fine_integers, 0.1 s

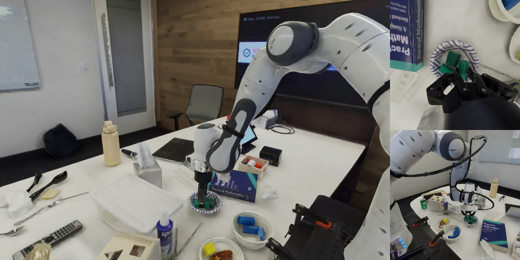R 559 -37 46, -1 0 -100, -56 83 0, 34. Camera 80 551 645, 63 -70 -34, -73 -68 3
55877,-3737,4582,9143,-29961,-12,3424

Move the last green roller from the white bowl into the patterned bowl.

56128,-3706,4370,9556,-29926,-127,4395
